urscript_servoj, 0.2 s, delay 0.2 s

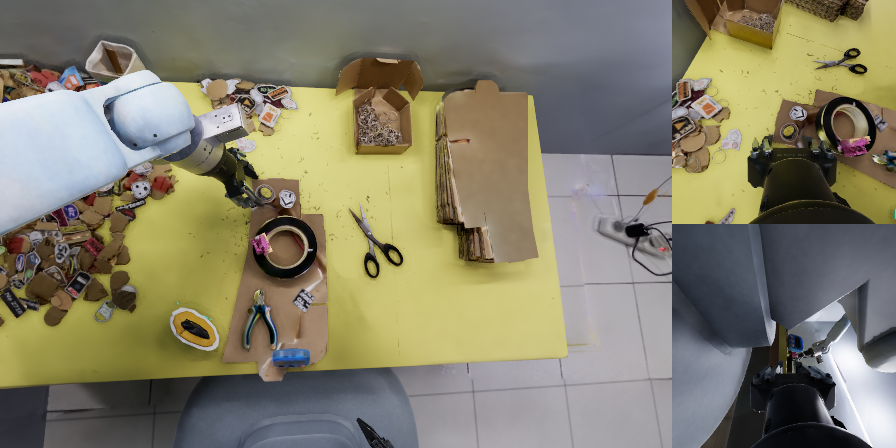R joints -102 68 7 56 -98 0 82, 43 -121 0, 77 64 0, 0 1 100, 22. L joints -12 -61 79 -65 -48 30 40, 504 80 14, -5 -34 -94, -97 -22 13, 61. Camera 306 3 703, 18 -12 -98, -3 -99 11
servoj([-1.7772, 1.1863, 0.1217, 0.9837, -1.7170, 0.0069, 1.4319]) # right
rq_move(200) # right
servoj([-0.2144, -1.0656, 1.3813, -1.1325, -0.8439, 0.5180, 0.6951]) # left
rq_move(105) # left

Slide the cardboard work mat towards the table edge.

rq_move(201) # right
servoj([-0.2288, -1.0455, 1.4149, -1.1725, -0.8682, 0.5115, 0.6695]) # left
